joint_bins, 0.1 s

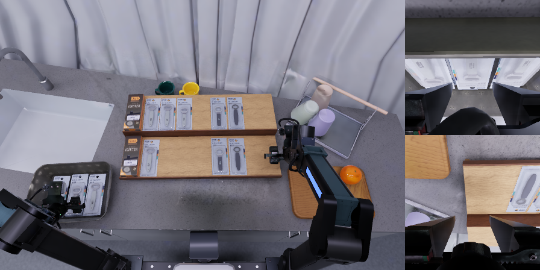R joints -8 94 56 -25 -4 -6, 373 -283 176, 43 0 -91, -1 100 0, 58. L joints 63 117 41 10 35 52, 235 513 60, 63 4 -78, -6 100 1, 56. Camera -5 -6 1035, 47 2 -88, 1 -100 -1

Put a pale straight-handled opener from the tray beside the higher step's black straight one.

128 128 128 128 128 128 172 128 134 128 134 128 128 170
